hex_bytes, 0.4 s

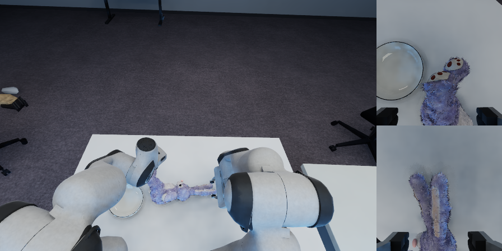R 149 953 450, -63 77 13, 6 22 -97, 59. L -173 858 482, -11 99 12, 67 -2 74, 78. Camera 1070, 2 73 68, 100 -2 0

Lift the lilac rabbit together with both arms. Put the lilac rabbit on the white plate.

7FD80380480080080035A805801800800800800000
